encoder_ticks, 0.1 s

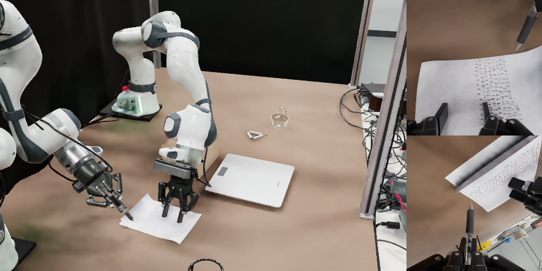R joints -50 -10 123 -160 -77 129 10, 274 -287 93, 80 -25 -54, 52 74 43, 9. L joints -38 64 -27 -74 0 154 58, 396 -194 14, -12 -49 -86, -97 24 0, 52. Camera 779 -1181 852, -24 85 -46, 96 28 0
1474,1935,3453,224,1170,3519,2165,9,1612,2779,1740,1200,2044,3798,2702,52

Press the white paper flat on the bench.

1489,1958,3437,212,1168,3508,2150,0,1614,2758,1737,1205,2042,3771,2699,52
